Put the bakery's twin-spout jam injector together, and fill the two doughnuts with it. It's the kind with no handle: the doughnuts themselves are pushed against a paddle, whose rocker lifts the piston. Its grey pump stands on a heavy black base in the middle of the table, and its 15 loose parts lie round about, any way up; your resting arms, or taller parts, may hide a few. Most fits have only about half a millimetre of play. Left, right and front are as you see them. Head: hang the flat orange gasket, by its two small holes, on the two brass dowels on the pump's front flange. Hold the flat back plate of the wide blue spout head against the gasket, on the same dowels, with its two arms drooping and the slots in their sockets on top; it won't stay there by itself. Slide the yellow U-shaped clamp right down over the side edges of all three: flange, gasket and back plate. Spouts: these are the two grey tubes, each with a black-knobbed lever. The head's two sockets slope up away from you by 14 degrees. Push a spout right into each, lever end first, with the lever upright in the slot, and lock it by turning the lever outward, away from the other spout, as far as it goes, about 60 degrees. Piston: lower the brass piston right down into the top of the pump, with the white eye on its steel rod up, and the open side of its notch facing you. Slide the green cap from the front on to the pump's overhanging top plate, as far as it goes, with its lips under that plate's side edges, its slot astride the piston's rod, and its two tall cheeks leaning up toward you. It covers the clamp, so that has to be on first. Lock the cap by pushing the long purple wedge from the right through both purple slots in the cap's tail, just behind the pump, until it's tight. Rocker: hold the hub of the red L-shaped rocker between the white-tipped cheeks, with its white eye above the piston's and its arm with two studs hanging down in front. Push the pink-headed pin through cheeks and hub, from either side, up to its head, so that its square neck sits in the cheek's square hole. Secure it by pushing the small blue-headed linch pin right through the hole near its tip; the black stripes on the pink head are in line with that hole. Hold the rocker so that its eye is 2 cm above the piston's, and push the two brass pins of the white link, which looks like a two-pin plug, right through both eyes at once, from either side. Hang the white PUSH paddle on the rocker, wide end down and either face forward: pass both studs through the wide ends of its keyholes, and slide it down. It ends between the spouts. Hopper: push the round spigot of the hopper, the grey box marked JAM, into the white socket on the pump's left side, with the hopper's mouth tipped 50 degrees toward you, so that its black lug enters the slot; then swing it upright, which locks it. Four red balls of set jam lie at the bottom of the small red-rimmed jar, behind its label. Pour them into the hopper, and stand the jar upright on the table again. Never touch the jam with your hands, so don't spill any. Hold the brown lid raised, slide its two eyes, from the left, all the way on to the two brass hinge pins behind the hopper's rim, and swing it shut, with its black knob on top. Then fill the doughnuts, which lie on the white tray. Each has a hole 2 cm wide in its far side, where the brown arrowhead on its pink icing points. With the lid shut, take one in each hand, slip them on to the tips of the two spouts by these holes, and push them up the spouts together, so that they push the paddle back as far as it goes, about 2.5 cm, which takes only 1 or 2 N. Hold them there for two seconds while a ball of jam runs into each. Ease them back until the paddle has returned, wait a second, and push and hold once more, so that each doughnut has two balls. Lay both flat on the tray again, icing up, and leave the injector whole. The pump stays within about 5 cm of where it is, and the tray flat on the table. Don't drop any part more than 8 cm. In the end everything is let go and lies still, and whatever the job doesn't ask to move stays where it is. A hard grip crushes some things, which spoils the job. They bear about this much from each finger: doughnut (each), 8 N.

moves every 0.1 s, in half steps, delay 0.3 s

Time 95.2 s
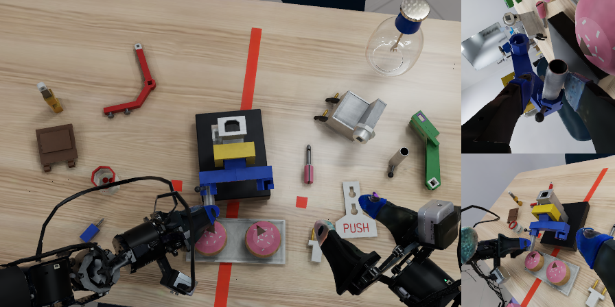C571 R531662289434517574567557547090e570624204 L489702300582531549455587521029e415650253

L496502500498492532500
L502492498498492532500
L502492498498492532500
L502490500500492532500
L504488504500492532500
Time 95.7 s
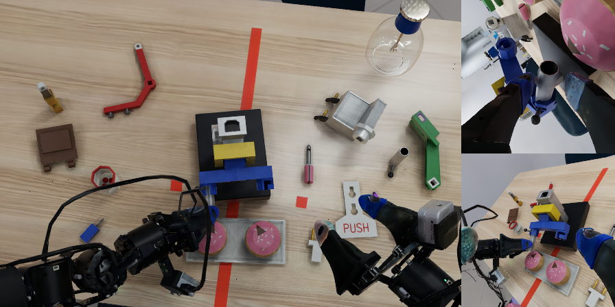C571 R531662289434517574567557547090e570624204 L489704300573545551440578516029e414649253

L508488503500492532500
L512488503499492530500
L512490503500496514477
L514490502502500500477
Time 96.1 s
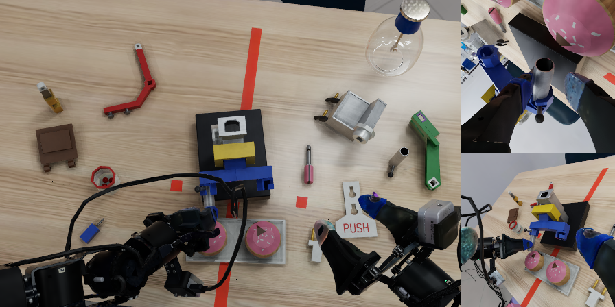C571 R531662289434517574567557547090e570624204 L488705300554564554420559510030e414649254

L504496502502502500488
L500498500500500500491
L502498502500500500491
L502498502500500500491
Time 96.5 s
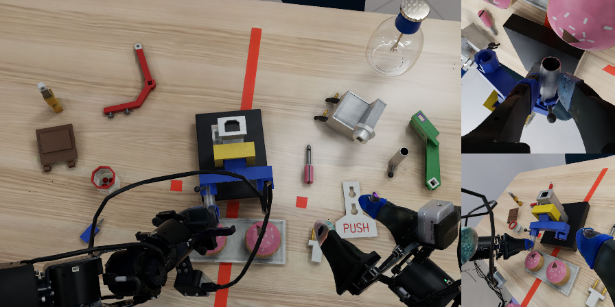C571 R531662289434517574567557547090e570624204 L489704300546570555414551507016e417651255

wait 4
L500500498501508488490
L500500498499514476490
L494502501501512472490
L494502503503508471490
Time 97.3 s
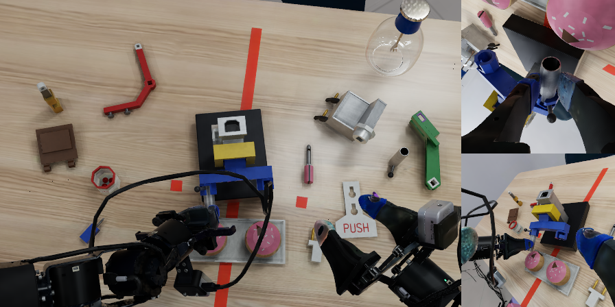C571 R531662289434517574567557547090e570624204 L489704300547569555415552508016e417650255

L496502500503506471490
L496502500503506471490
L498502498503508470490
L500502500503508470490
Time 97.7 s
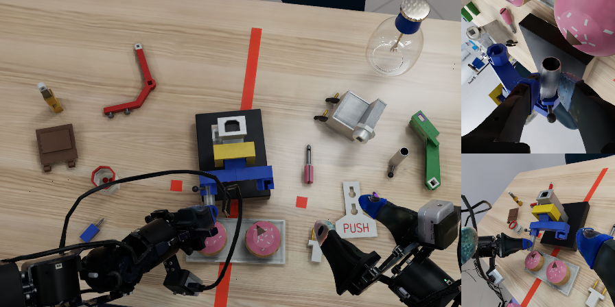C571 R531662289434517574567557547090e570624204 L489703300565557551428568515016e413648254

L498504500500504484490
hold
hold
hold
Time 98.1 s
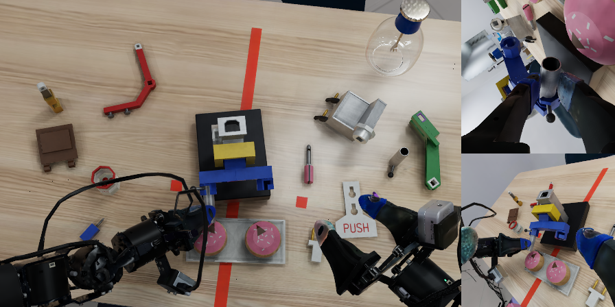C571 R531662289434517574567557547090e570624204 L489703300577541548445581520017e413648253

L502500498500500498527
L502500498500500498527
L500502500500498500519
L496502500
